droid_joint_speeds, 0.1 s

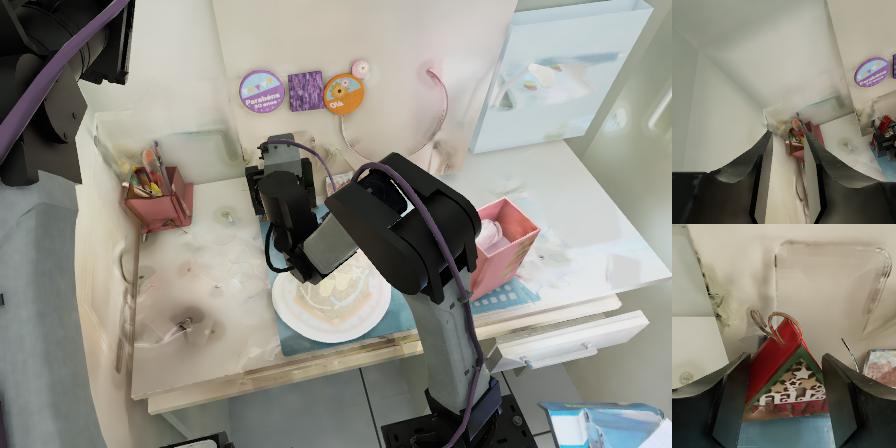R joints 30 115 50 57 31 3, 477 9 93, 99 -2 -12, -1 -100 2, 58. L joints 0 72 106 -44 8 26, 342 161 485, 98 -15 -16, -20 -89 -41, 26. Camera -114 32 702, 60 -13 -79, -22 -98 -1

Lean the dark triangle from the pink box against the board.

[-0.05, 0.21, 0.20, 0.02, -0.02, -0.02, 0.45, 0.00, 0.00, 0.00, 0.00, 0.00, 0.00, 0.70]
